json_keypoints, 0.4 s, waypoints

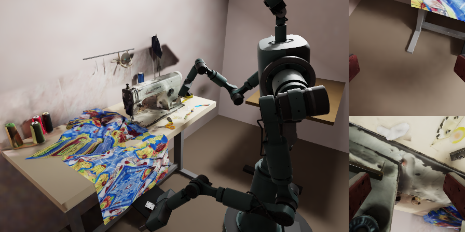R 634 -335 106, 46 -5 -89, -7 99 -10, 64. L 553 418 -120, 66 1 -75, 0 -100 -2, 86. Base. Camera 254 1011 690, 26 -85 -45, -96 -29 0
{"right": {"points": [578.2, -329.1, 212.2, 636.6, -376.8, 109.9, 630.4, -293.7, 101.9]}, "left": {"points": [473.6, 416.5, -30.7, 553.4, 365.0, -121.1, 553.3, 471.0, -119.5]}, "base": [0.0, 0.0, 0.000]}

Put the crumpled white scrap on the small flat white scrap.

{"right": {"points": [613.5, -350.3, 162.2, 627.6, -395.1, 44.1, 632.1, -311.2, 42.6]}, "left": {"points": [473.6, 416.6, -30.7, 553.4, 364.9, -121.0, 553.3, 470.9, -119.6]}}
